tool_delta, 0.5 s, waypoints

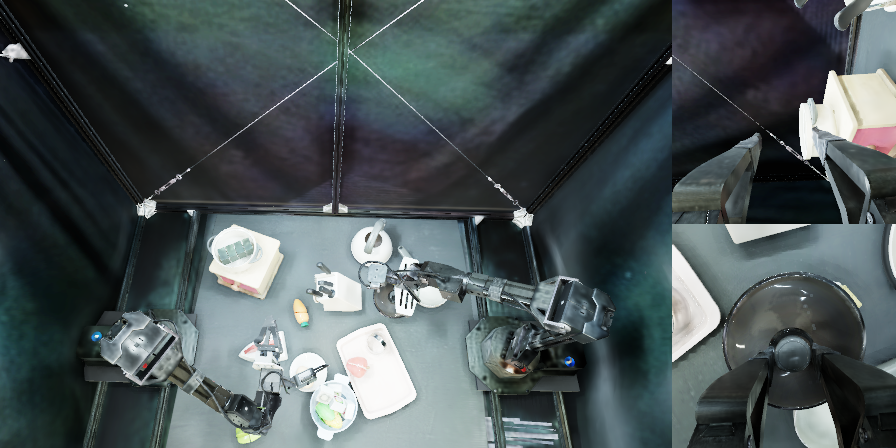R 188 1155 350, -22 97 5, 21 -1 98, 26. L -130 1014 243, 9 1 100, 2 100 -1, 40. Camera 1227, 2 90 44, 100 -2 0

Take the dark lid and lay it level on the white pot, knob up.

R507498493500503499485 L500500500500500500499
